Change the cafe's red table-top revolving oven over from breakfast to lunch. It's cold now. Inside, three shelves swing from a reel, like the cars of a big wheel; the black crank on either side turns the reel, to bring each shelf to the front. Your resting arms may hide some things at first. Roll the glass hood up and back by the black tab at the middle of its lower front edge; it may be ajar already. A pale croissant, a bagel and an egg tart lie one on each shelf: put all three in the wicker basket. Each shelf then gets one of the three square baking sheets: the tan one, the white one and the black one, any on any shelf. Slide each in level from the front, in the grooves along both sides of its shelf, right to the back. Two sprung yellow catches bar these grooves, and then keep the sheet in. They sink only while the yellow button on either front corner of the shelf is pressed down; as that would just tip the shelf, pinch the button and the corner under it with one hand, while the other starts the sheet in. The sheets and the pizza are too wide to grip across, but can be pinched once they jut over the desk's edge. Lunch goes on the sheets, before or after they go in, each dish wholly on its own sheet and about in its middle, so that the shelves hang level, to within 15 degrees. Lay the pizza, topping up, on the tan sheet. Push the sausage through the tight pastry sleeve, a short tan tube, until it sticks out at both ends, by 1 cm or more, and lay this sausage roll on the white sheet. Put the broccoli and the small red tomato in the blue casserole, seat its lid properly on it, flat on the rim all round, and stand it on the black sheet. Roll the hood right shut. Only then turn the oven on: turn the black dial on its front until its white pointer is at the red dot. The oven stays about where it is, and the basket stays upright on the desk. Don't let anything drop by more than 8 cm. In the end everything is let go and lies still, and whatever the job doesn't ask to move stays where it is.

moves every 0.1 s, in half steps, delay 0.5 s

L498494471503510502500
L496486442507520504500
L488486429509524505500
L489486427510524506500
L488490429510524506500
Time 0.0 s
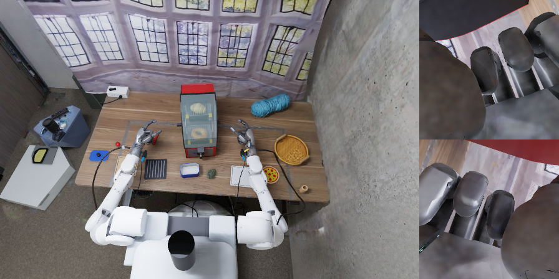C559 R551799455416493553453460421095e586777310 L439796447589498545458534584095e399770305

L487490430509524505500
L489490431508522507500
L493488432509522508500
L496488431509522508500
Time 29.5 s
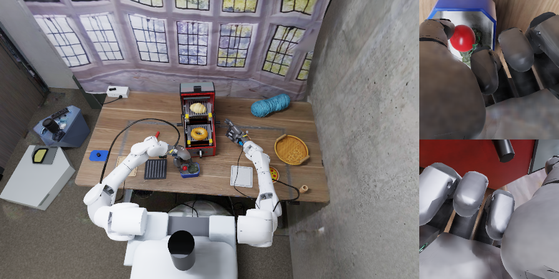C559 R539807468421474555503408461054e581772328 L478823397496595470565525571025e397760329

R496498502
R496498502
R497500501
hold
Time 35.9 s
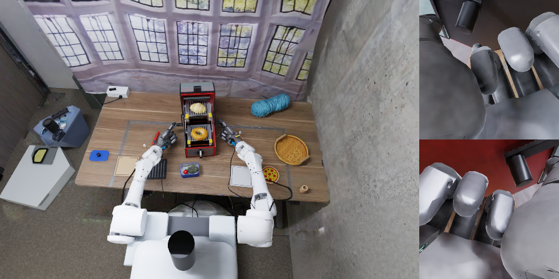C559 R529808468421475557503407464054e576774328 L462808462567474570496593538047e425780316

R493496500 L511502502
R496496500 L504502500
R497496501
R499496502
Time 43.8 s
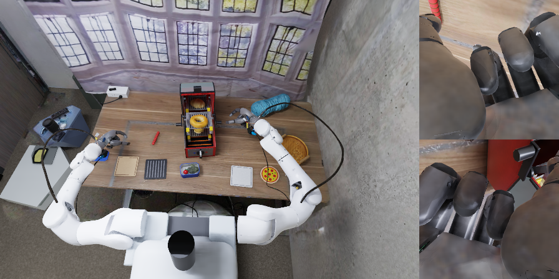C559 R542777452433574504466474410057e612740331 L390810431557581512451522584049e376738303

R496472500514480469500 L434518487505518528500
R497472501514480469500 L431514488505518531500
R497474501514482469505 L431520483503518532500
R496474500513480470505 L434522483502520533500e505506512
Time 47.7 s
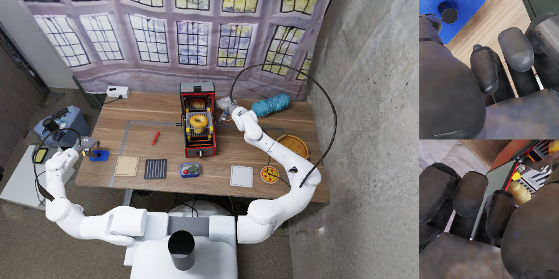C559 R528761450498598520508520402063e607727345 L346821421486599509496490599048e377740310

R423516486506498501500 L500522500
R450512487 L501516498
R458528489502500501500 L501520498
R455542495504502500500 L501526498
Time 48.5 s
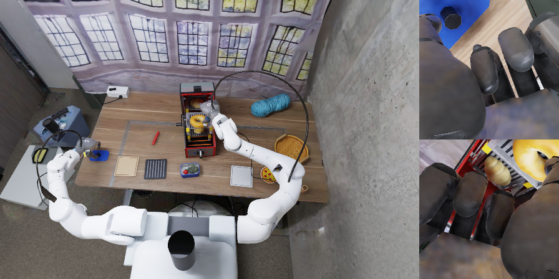C559 R505764447497596528508528404053e596735353 L346825421486598510496489599048e379743312

R501540498 L502512497
R501524498 L501508498
R501520498 L501508498
R499518497 L503510499
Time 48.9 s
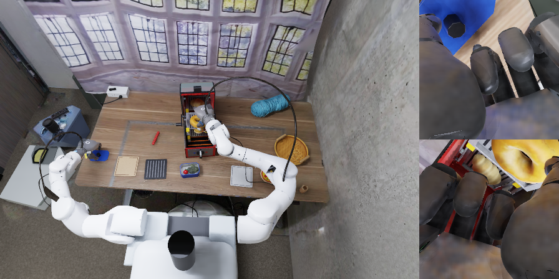C559 R499772446497595530509530405053e592739354 L346829421486598510496489599048e380744313

R499522497 L502510497
R499522497 L501510498
R501522498 L501510498
R501520498 L501510498
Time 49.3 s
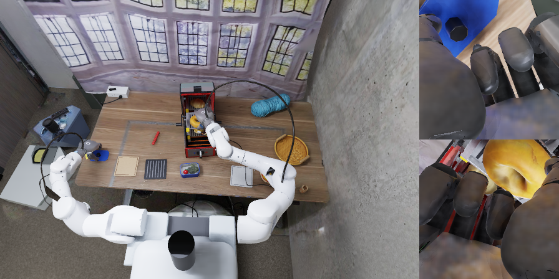C559 R499777446497596529509529405053e592741352 L346830421486598510496489599048e380745314

R499518497 L501508498
R499514497498500499460 L501506498500502500460
R500510496498500499460 L504504498500502500460
R504506500500500500476 L502504497497500501485
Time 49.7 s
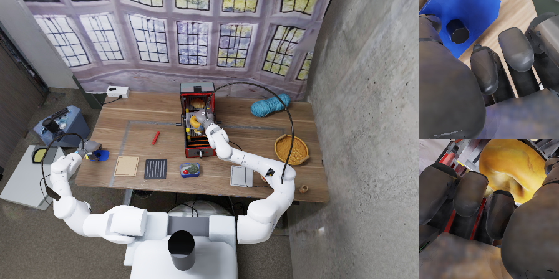C559 R499780446497596529509530405053e591743352 L346831421486598510496489599048e381745315

R503508499498500499478 L502504497497500501488
R504508498497502501478 L500504496499500502488
R503506499497502501478 L500504496500500500488
R501506498 L502504497
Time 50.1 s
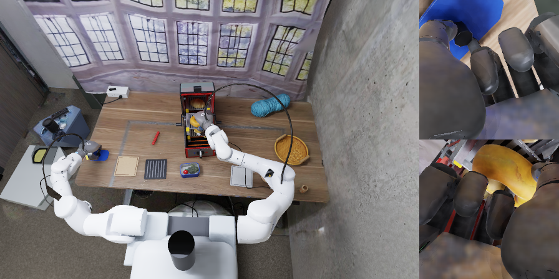C559 R499782445497596529509530405025e591743351 L346832421486598511496489599015e381745315

R501504498 L501504498
R501504498
R501504498
hold
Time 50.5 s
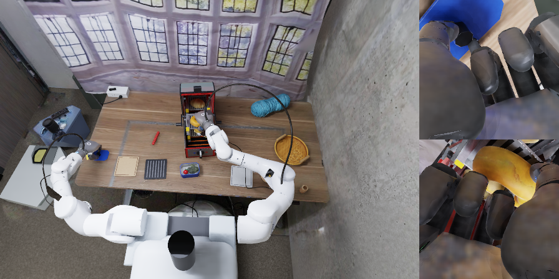C559 R499782446497596529509530405025e591743351 L346832421486598511496489599015e381745315

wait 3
R501472498 L501496498
R501442498 L501490498
R498416503 L498484499
R496422511508498502490 L497484501
R521432516508500502490 L500474504
R544440516504504500490 L500464507
R552430521507506500490 L499460509
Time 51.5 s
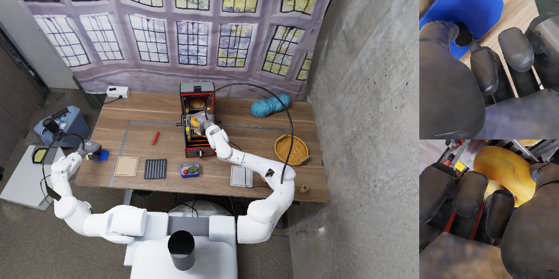C559 R500781444498597525509525404025e592742352 L347832421486599510496490599015e381745314

R556444523509504501490 L502454508
R565464524506504501490 L506450506
R574478524504506500490 L508446507
R547480518 L503462506
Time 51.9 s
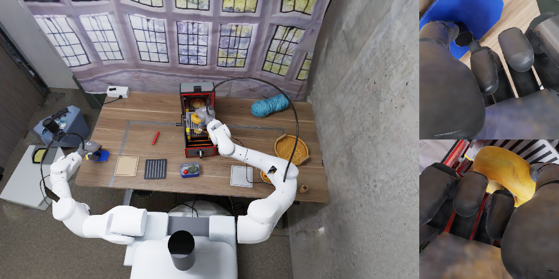C559 R504771445498597526508526404025e595737352 L347829420486599509496491599015e380744312

R547482515504504500490 L517476507
R558484515 L533482507
R576484521504506500490 L543482509502500501490
R553482517506506501490 L531486506
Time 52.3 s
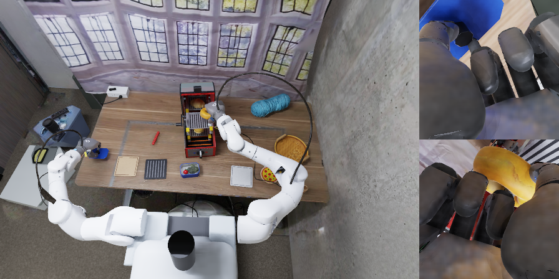C559 R517766449499596527504527404025e601734349 L349821420486599509496490599015e378742308

R549488512506504501490 L533488507e506516482
R558496508504504500490 L539488509503498499490e507518481
R574500508503506499490 L549484512
R549494507 L532486509
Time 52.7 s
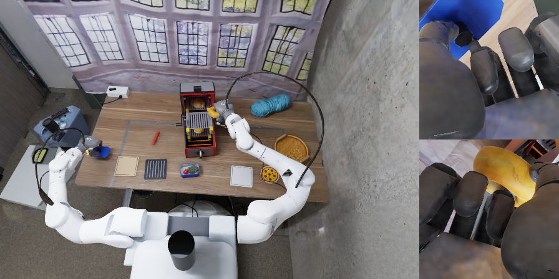C559 R528765451500596527502527404025e607732344 L354818421485599509495491599015e377742304

R548498505504504500490 L532488509
R555506501506504501490 L538488510503498499490
R570514499504506500490 L549488512
R547506499 L534490508
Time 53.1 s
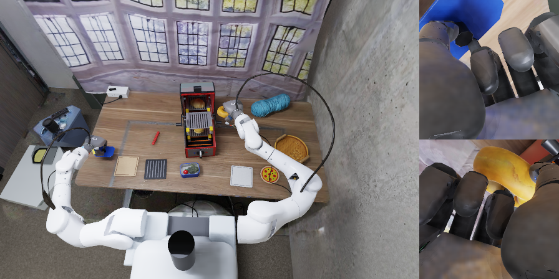C559 R540767451500596527498527404024e612731338 L361818421485599508494491599015e378744301

R547504499504504498490 L534488508503498499490
R556508500505504499490 L539488509
R568516498503506499490 L551488508
R547508499 L534490506
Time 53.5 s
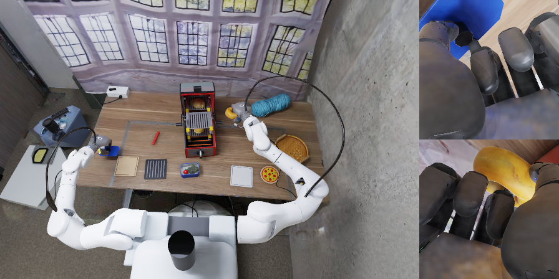C559 R551771451500596527495527404024e616730332 L368817422485599508494491599015e379746298

R547504499 L534492506
R554506499505502499490 L539492504502498501490
R574516499505508499490e513496466 L551490504
R548508500503504499490e507504476 L536492505
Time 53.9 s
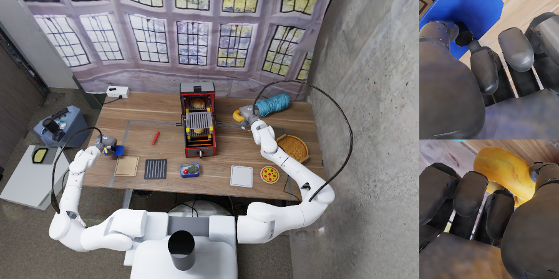C559 R562776450502596527492527404024e619728325 L376817422485599508492490599015e380748296

R545510498503504499490 L535492504
R556508500504504500490 L540492502503498499490
R571516497503506499490 L552492502
R548508500 L537494500
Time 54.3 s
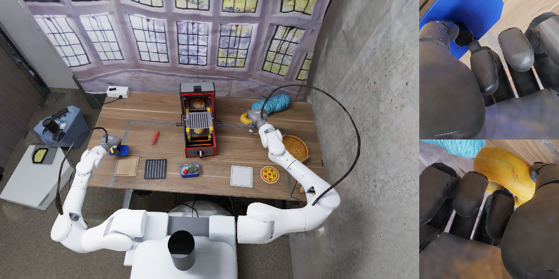C559 R573780448503596528489528405024e622726320 L383816422485598508492490599015e381750295

R546508501504502498490 L535492499500500500490
R554510499505502499490 L539492497
R572518495504506498490 L551490499503500499490
R548512497e502506485 L536490502
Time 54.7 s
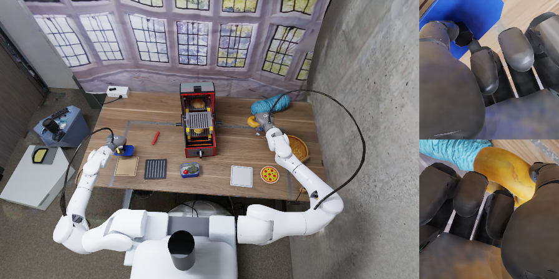C559 R584785447503596527486527405024e623725315 L390816422485598509491490599015e382752294

R544510500503504499490e501510487 L536492498
R553512500 L540492495503498499490
R568516498503506499490 L550492494
R548508500 L536494498e499498502
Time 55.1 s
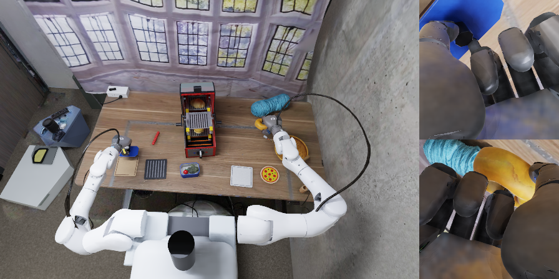C559 R595789446504596528483528406024e624723312 L397816421484598508490490599015e383754293

R544508500503502499490 L534492497501500498490e498498503
R553512500503502499490 L539492492
R574520496502506497490e499514490 L550492490500500500490
R547510499e498516492 L535494495
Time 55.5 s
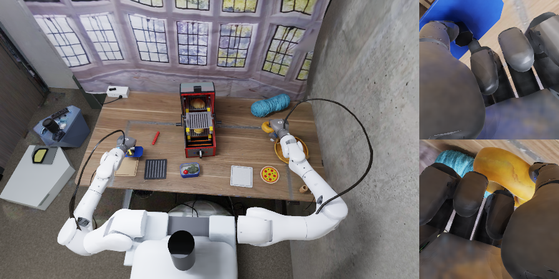C559 R605794444505596527480528406024e625724310 L405815419484598508489490599015e384756292

R543508502504504500490 L536490498503500499490
R552510502 L538490494
R568518498503506499490 L550490490504498498490
R546510501 L535492495
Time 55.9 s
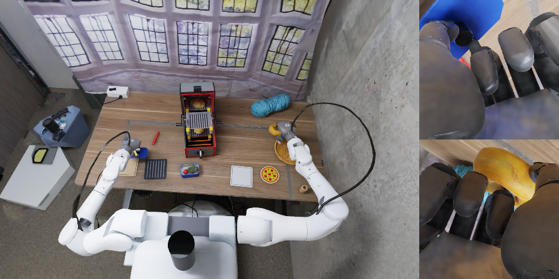C559 R617798443507596527477527407024e625724309 L412815417484598507488491599015e385757292

R540514502503502499490 L536492493
R549518503504502498490e491536499 L540490491
R564524500504506498490e489542503 L548490489
R543512502 L536492493
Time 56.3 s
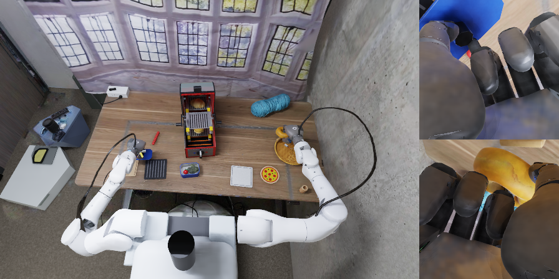C559 R628803441507596527474528407024e624727308 L418815415484598508487490599015e387759292

R530524504 L543492490501498498490
R527540506503500499490 L557490485
R518530506 L551490488
R507524508 L548492489
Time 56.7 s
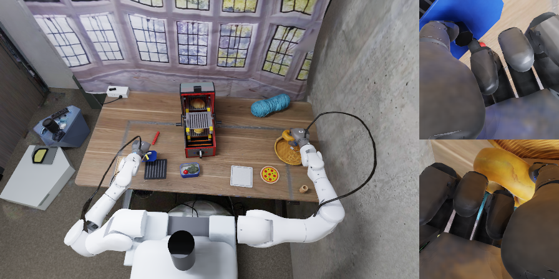C559 R637809440508596526472528408024e623732309 L426815412484598508487490599015e389762291

R501520514e484536512 L541490489
R498528511e482536511 L549492487501500498490
R499512509 L531492495
R501504510 L527492497
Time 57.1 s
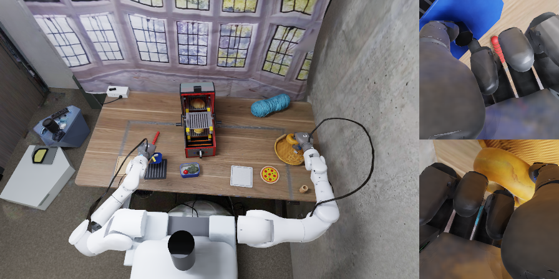C559 R643818438509596525470527408023e621738310 L434814409485599507486491599015e392765292

R499504513 L523492497
R496508511 L525492496
R496506511 L522492499503498499490
R497500512 L518492501
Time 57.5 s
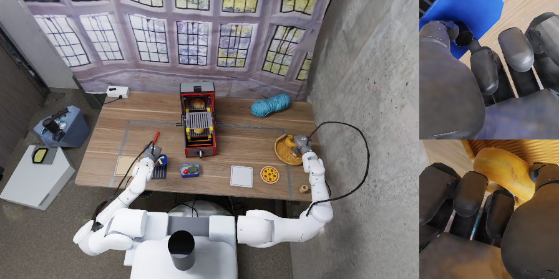C559 R644824438508596525470527408023e618743312 L441814406484599507485491598015e394767292

R497500512 L519494499
R497500512 L517494498
R497500512 L516492500
R497498510 L511492502
